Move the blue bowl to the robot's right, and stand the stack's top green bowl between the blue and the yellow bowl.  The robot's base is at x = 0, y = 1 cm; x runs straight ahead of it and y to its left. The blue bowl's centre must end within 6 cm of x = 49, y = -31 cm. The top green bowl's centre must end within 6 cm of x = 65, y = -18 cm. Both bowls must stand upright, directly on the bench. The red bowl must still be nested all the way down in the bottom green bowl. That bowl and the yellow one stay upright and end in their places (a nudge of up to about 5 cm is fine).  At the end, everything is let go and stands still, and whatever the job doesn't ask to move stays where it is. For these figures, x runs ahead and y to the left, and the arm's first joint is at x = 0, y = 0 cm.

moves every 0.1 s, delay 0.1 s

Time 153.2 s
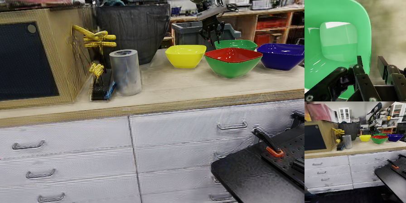C529 R581558509531595496406531513030e599471400

hold
hold
R496491500
R494483501
R493466496500499501540
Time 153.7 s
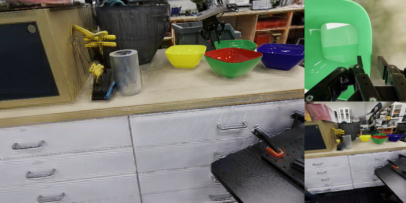C529 R581557509531595495406532513030e599470400

R492453491501499501540
R494446485501499501540
R495443480500499501540
R497450478500499501537
R498459478499499501527
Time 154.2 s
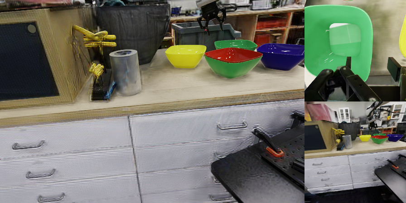C529 R579540506531595497406531513071e599465397

R499473481499500501517
R499482483499500501508
R498491487
R498496489
R498499491
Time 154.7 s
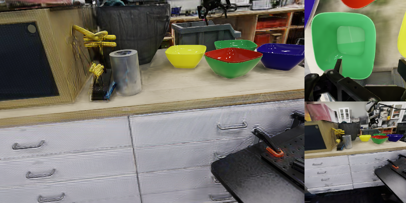C529 R580532503531595497406532513089e600460393

R498500491
R498499492
R498499492
R497498493
R497498495
